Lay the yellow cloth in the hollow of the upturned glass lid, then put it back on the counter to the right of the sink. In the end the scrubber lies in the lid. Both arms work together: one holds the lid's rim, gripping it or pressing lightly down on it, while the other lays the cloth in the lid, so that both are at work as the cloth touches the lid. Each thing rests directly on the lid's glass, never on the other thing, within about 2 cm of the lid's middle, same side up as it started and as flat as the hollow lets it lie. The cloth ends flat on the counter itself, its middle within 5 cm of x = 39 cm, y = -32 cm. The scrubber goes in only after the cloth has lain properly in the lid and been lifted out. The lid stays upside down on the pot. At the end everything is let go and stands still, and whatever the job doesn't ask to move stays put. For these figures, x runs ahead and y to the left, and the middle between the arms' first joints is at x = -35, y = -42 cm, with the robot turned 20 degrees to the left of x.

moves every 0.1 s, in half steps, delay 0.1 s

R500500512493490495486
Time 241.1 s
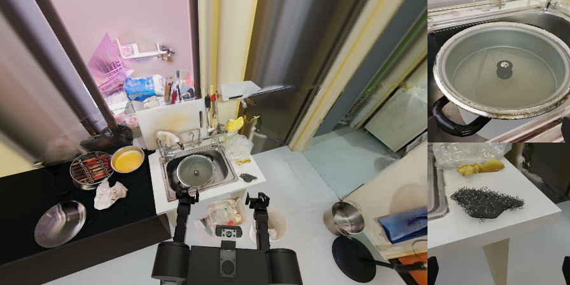C551 R577788381502533594600501498099e585788261 L468790388508534594600499491099e448788269

R498500522485478491486
R509490540483468484492
R513494549479462480500
R513502551476460479500
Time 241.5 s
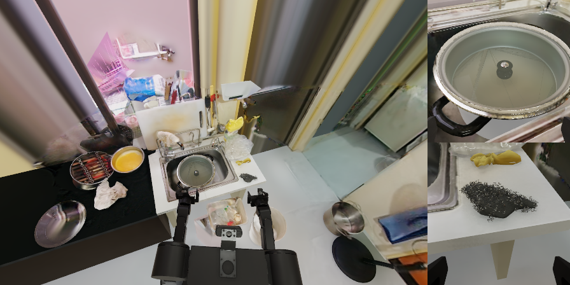C551 R575788385488543589599496515084e593786268 L468790388508534594600499491099e448788269

R511506551473460481500
R513506551473462481500
R514506552474462479500
R514510552472462478500
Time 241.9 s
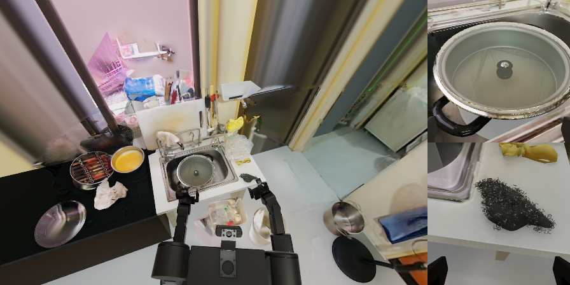C551 R575787395470560574589489545084e609777287 L468790388508534594600499491099e448788269

R516510552471462480500
R519512550471462480500
R523514549469464480500
R523514549469466480500
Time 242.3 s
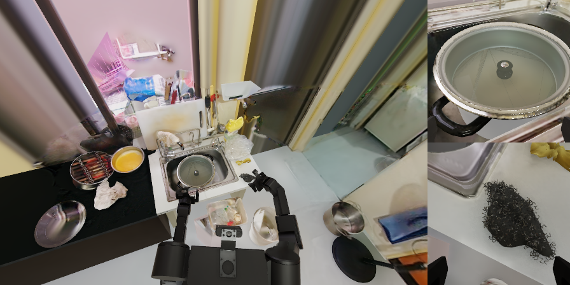C551 R575787404460576550569489572084e617764308 L468790388508534594600499491099e448788269

R523514549469466480500
R518514542472472484500
R509514536476478489500
R496518520481482492500
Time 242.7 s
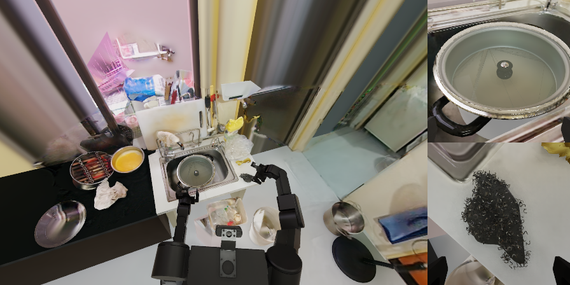C551 R578786413461588527548494588084e617746328 L468790388508534594600499491099e448788269

R497516514483488493500
R501512504491496496500
R500510502
R494508497
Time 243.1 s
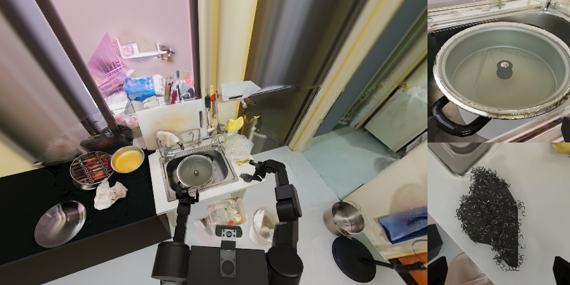C551 R579787416463591518541499591084e613738337 L468790388508534594600499491099e448788269

R494506497
R494506497
R494506497
R494504499
R496504499
R496504499
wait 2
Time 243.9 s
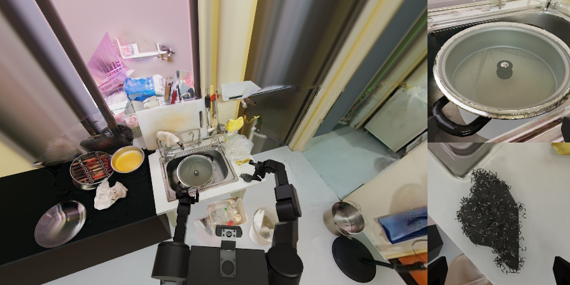C551 R578788416463591517541499591084e612738337 L468790388508534594600499491099e448788269

hold
R487522502500494500500
R475542503500490500500
R467552502496490501500
R472536507498492500500
R482528509500494500500
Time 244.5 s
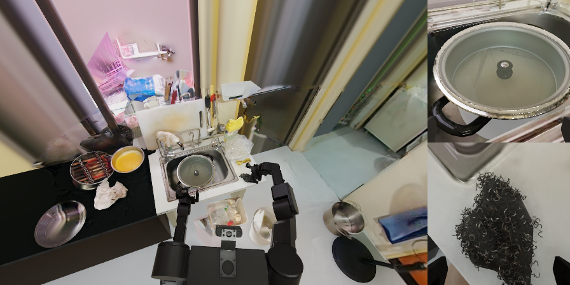C551 R573797416462591515535500594084e608737340 L468790388508534594600499491099e448788269

R493516505
R496514501498498498500
R493512505
R491514504
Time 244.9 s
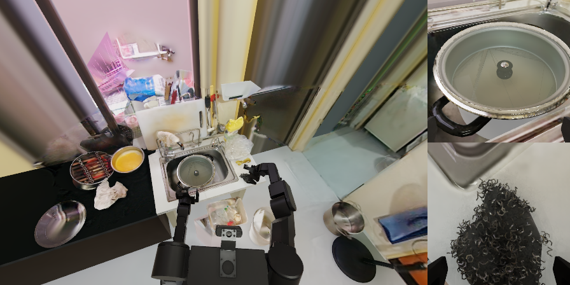C551 R571802416461591513532500595084e605735343 L468790388508534594600499491099e448788269

R491510504500498500500e484480517
R499502506e491480515
R505502505
R501504506
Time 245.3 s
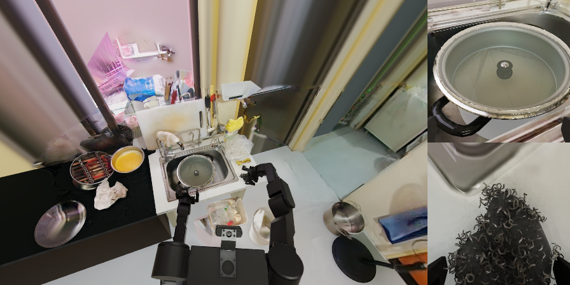C551 R569805416462592512531500595084e602733345 L468790388508534594600499491099e448788269

R497508506
R495512503
R496510501500500500495
R496504501500500500495
